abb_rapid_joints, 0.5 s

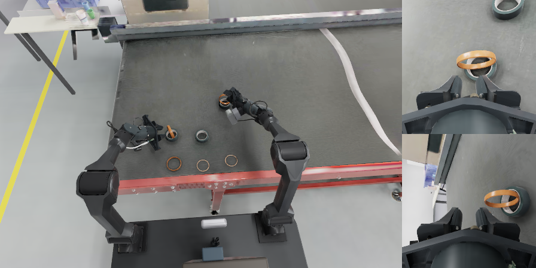R joints 0 114 -73 -72 -32 -48, 542 -186 122, 80 48 -35, -16 -40 -90, 20. L joints -1 104 -66 -48 36 -72, 421 142 57, 41 -47 -78, -91 -28 -32, 20. Camera -96 -6 936, 48 -3 -87, -11 -99 -2
T_ROB_R: MoveAbsJ [-0.2,113.8,-73.3,-72.4,-32.1,-48.5], vmax, fine, tool0;
T_ROB_R: g_MoveTo 19.6;
T_ROB_L: MoveAbsJ [-1.3,104.3,-66.5,-47.8,35.9,-72.3], vmax, fine, tool0;
T_ROB_L: g_MoveTo 19.9;

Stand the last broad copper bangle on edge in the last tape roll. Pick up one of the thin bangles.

T_ROB_R: MoveAbsJ [-1.3,105.9,-69.1,-61.6,-20.3,-37.9], vmax, fine, tool0;
T_ROB_R: g_MoveTo 19.9;
T_ROB_L: MoveAbsJ [-6.9,98.6,-58.7,-38.2,26.6,-60.9], vmax, fine, tool0;
T_ROB_L: g_MoveTo 19.7;
